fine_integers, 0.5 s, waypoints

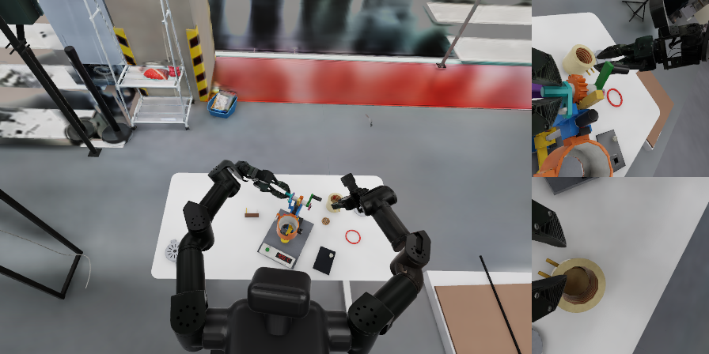R 615 -322 117, 42 27 -87, 54 -84 0, 35. L 575 -67 258, -12 -79 -60, -83 41 -38, 11. Camera -109 45 1399, 56 -1 -83, 2 -100 2
61464,-32158,11696,-27873,-8098,-7392,3522,57496,-6727,25787,10896,-21721,9877,1147

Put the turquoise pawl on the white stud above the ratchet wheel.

61452,-32169,11674,-27857,-8098,-7394,3524,57680,-6723,25879,10950,-21678,9980,2894
